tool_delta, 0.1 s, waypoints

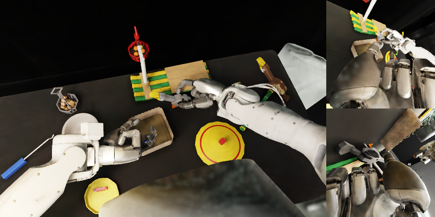R 65 741 379, -75 66 -9, 12 -1 -99, 41, tips -58 -64 202, -54 -115 202, -28 -75 100, -8 -78 94, 10 -86 82. L -55 622 234, 47 14 87, 88 0 -47, 35, tips -48 74 196, -47 118 196, -26 77 97, -6 80 93, 13 86 84. Camera 788, 0 91 42, 100 0 0

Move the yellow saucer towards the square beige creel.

R473499462501499501503t500500500i500500500r500500500 L501500500500500501503i500499500l500500500
